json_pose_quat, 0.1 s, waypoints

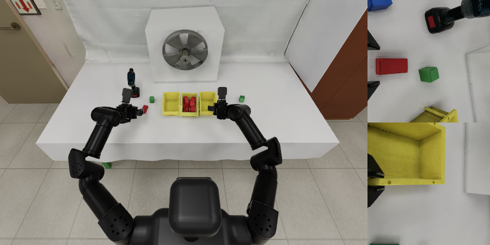R 714 -201 69, 77 -3 -64, -4 -100 0, 10. L 699 310 66, 75 -17 -64, -23 -97 0, 44. Camera -94 18 923, 62 0 -78, -1 -100 -1
{"right": {"position": [0.714, -0.201, 0.069], "rotation": [0.007, 0.906, -0.018, 0.424], "gripper": 0.010}, "left": {"position": [0.699, 0.310, 0.066], "rotation": [0.048, 0.900, -0.103, 0.421], "gripper": 0.044}}

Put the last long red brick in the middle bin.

{"right": {"position": [0.714, -0.202, 0.068], "rotation": [0.008, 0.906, -0.017, 0.423], "gripper": 0.000}, "left": {"position": [0.737, 0.298, 0.029], "rotation": [0.050, 0.899, -0.102, 0.423]}}
